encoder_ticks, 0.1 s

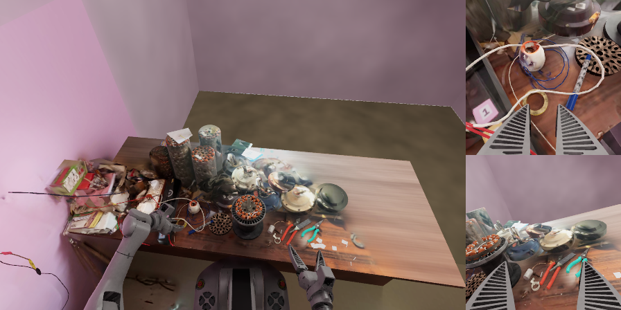R joints -157 -9 16 -167 37 -22 -12, 367 -263 200, 94 0 -35, -10 -96 -26, 119. L joints 68 52 9 -107 -4 70 -61, 560 314 57, 39 -31 -87, -62 -78 0, 44. Camera -44 8 1221, 68 2 -73, 0 -100 -2
261,1946,2228,146,2469,1794,1907,119,2818,2644,2150,831,2005,2849,1358,44

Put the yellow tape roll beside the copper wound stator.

261,1946,2228,146,2469,1794,1907,119,2812,2635,2168,863,2005,2809,1360,23
